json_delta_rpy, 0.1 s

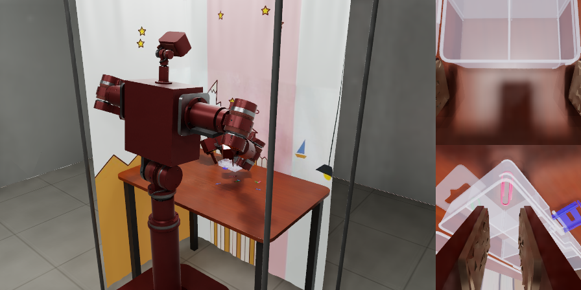R 529 30 43, 33 28 -90, -71 70 -4, 15. L 559 160 21, -2 -53 -85, -100 9 -3, 64. Camera -1024 -1142 861, 72 60 -34, 64 -77 0

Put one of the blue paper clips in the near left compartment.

{"left": {"grip": 0.69}}
